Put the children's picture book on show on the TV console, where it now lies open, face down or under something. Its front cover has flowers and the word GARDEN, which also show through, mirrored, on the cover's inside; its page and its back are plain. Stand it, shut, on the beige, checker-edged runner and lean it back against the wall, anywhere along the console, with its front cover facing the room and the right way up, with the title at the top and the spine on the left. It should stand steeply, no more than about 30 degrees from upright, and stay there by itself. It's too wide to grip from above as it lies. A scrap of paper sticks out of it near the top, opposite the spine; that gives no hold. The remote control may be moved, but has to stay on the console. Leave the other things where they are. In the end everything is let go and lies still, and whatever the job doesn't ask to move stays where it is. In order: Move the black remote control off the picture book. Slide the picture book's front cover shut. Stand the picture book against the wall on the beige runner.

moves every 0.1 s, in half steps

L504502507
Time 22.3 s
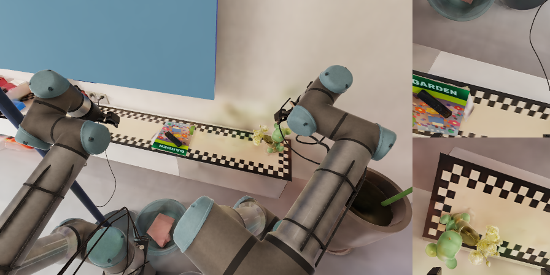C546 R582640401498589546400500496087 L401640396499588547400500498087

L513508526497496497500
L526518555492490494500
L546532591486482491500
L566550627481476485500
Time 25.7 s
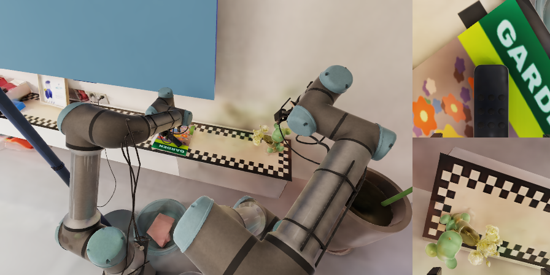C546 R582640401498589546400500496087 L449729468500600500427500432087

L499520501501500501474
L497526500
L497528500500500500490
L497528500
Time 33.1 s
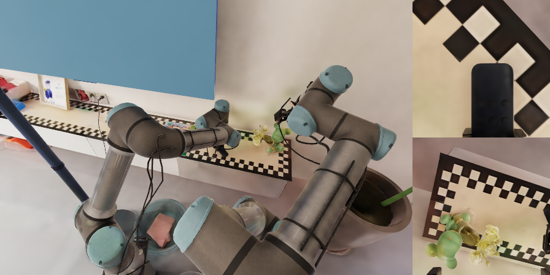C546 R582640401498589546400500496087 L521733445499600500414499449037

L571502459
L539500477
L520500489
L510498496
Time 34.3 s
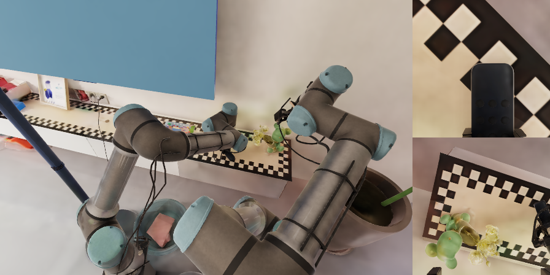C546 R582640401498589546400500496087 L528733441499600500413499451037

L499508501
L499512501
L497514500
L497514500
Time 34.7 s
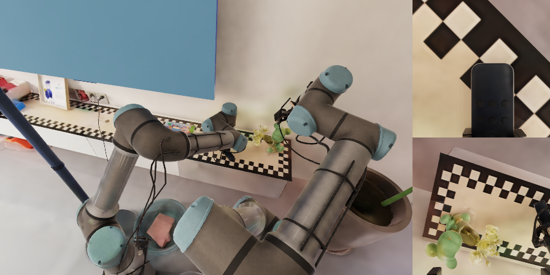C546 R582640401498589546400500496087 L528734441500600500413500451037

L499514499
L499514499
L500514497
L500514497
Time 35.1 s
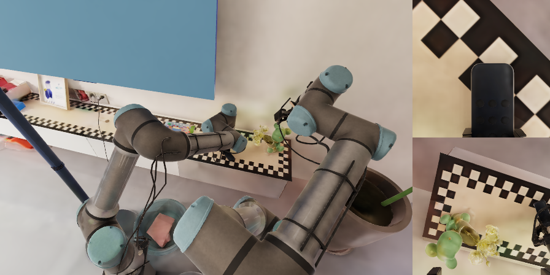C546 R582640401498589546400500496087 L528735441500600500413500451037

L501514499
L501512499
L501512499
L501512499
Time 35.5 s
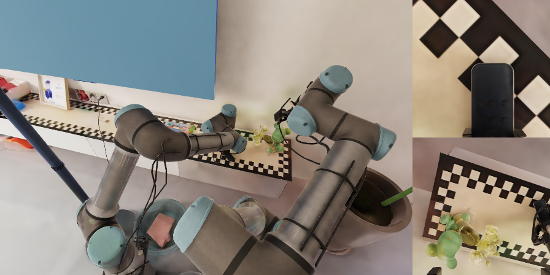C546 R582640401498589546400500496087 L528736442500600500413500451037

L500512497
L500510497
L500510497
L500510497
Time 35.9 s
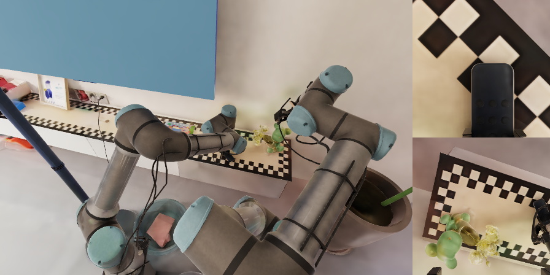C546 R582640401498589546400500496087 L528737441500600500413500451037

L501512499
L501512499
L501512499
L501510499
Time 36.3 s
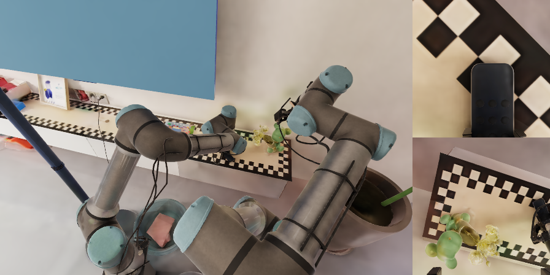C546 R582640401498589546400500496087 L528738442500600500413500451037

L500508497
L500506497
L500504497
L500504497
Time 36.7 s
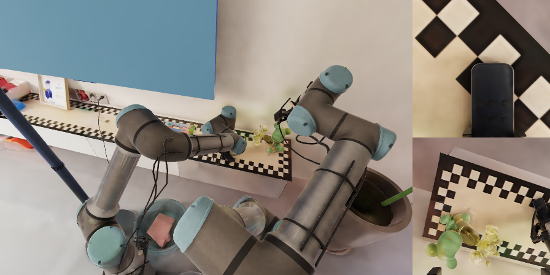C546 R582640401498589546400500496087 L528739441500600500413500451037

hold
hold
L500502500500498500540
L500500500500498500540
L500496500500500500540
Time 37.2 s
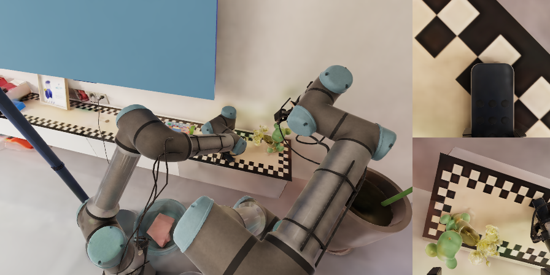C546 R582640401498589546400500496087 L528739441500600500413500450041

L500494500500500500540
L500478500500500500540
L500464500501500499526
L494440505501500499511
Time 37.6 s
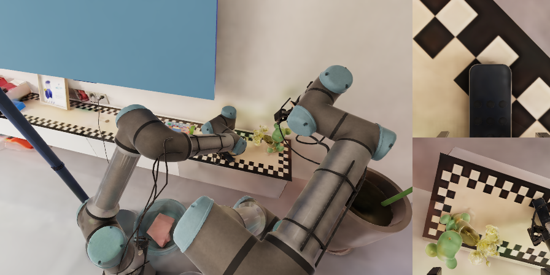C546 R582640401498589546400500496087 L528738441499600500413499450080

L490420510501500499510
L490430510
L490446510
L494466508
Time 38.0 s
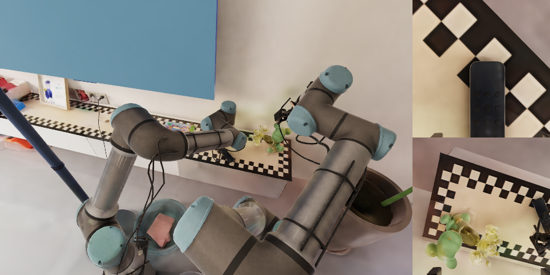C546 R582640401498589546400500496087 L527731441499600500413499450086

L496478507
L497486506
L498490504
L500494503
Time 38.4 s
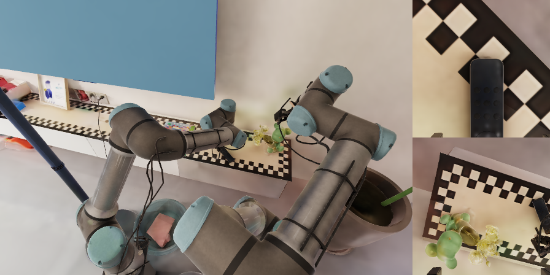C546 R582640401498589546400500496087 L526729442500600500413500450086

hold
hold
hold
hold
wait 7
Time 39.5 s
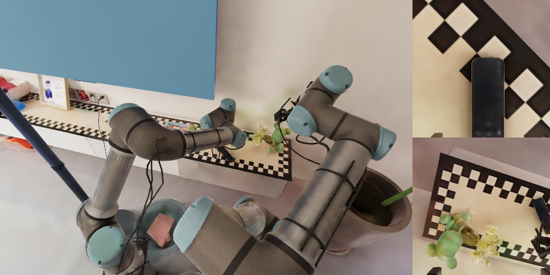C546 R582640401498589546400500496087 L526728442500600500413500450086

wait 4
L495502510503502500500
L486506535509508497500
L466514572518514499500
L441520618530524500500
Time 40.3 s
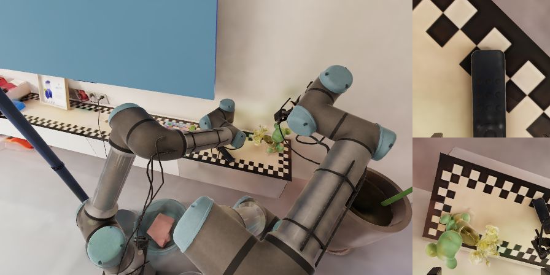C546 R582640401498589546400500496087 L525729446500600504412502453086

L412524661542532501500
L382526696552538506500
L351522719559542510500
L375514674548532510500
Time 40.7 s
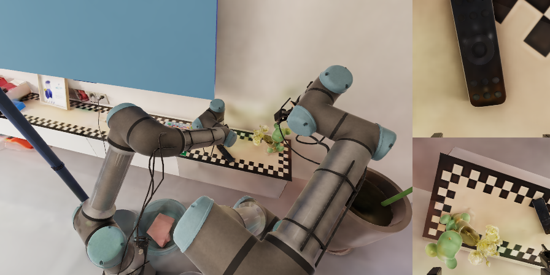C546 R582640401498589546400500496087 L513732467501597523406509468086

L354508678552532517500
L333500675553530524500
L304492680557530532500
L340492639544522527500
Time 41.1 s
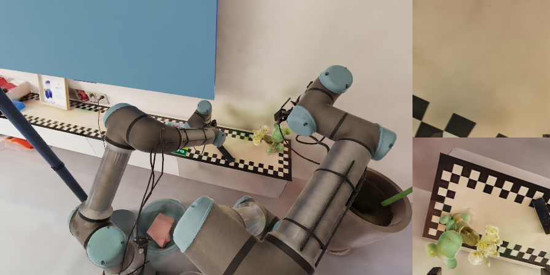C546 R582640401498589546400500496087 L494733489497590544402506482086

L327486629543520531500
L326482613540516534500
L324478602538514535500
L336478585534512534500
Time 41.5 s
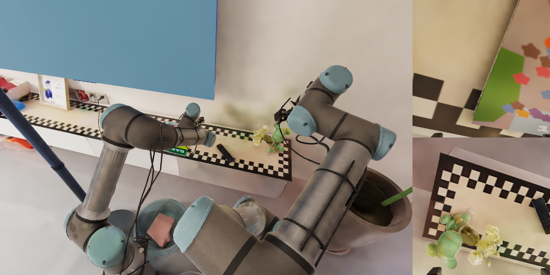C546 R582640401498589546400500496087 L477732502491581558401497489086

L369482562526508528500
L411486539518504519500
L445492524508502512500
L470496512505500506500
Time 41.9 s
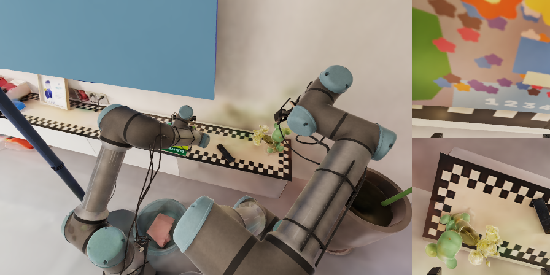C546 R582640401498589546400500496087 L462730509485574566401487492086

L484498507
L491498503
L494498503
L496498501
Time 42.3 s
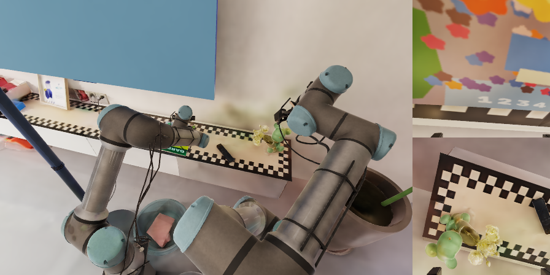C546 R582640401498589546400500496087 L460730509484573567401486492086

hold
hold
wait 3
L500506506500508497500
L498510513500516492500
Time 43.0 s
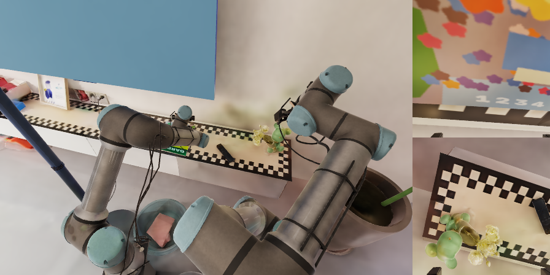C546 R582640401498589546400500496087 L460729510484573567401486492086

L498514515502522490500
L495518518502526487500
L495518521502530487500
L494518520502530487500
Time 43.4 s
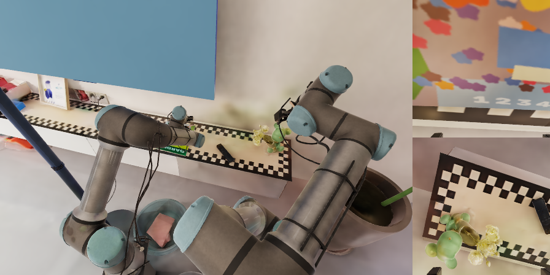C546 R582640401498589546400500496087 L459731512495573568400491502086

L494518522502530487500
L494518522503530486500
L495516524503528486500
L496518523503522489500
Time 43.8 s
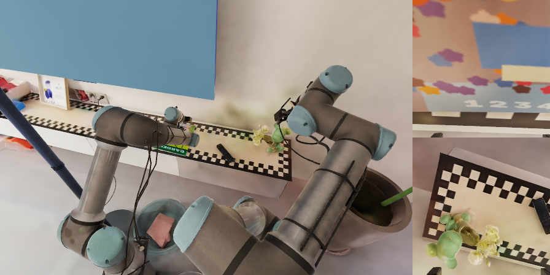C546 R582640401498589546400500496087 L458734514507572569401496514086

L499520523503518492500
L501520521502514493500
L502522517502510496500
L502522511500506497500
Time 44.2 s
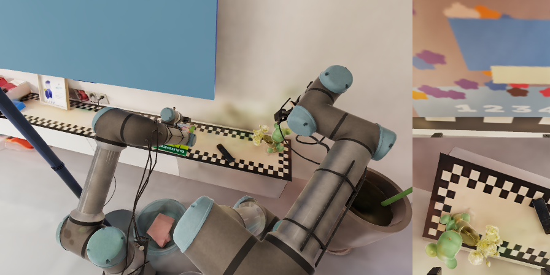C546 R582640401498589546400500496087 L458736516513571569402499520086

L501518507
L501516504
L501512501
L501512501
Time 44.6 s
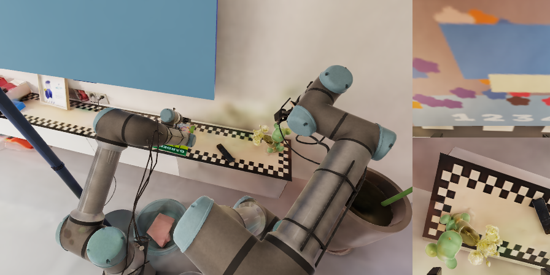C546 R582640401498589546400500496087 L458738517515571569402500521086

L501510501
L501510501
L501510501
L501510501
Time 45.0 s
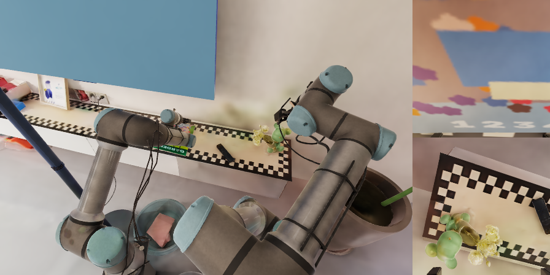C546 R582640401498589546400500496087 L458740517515571569402500521086

L501510501
L501512501
L500514500
L501516499
